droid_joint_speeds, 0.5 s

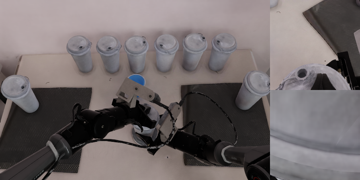R joints 25 104 -34 -39 -46 16, 321 -28 75, 52 77 -37, 82 -57 -2, 70. L joints -39 92 -67 -27 23 15, 330 -31 176, 44 -57 -69, -63 -75 22, 0. Camera -2 -14 848, 52 2 -86, -1 -100 -3

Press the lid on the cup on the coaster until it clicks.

[0.00, 0.00, -0.01, -0.01, 0.01, 0.01, 0.31, 0.00, -0.06, -0.10, 0.14, 0.12, -0.16, 1.00]
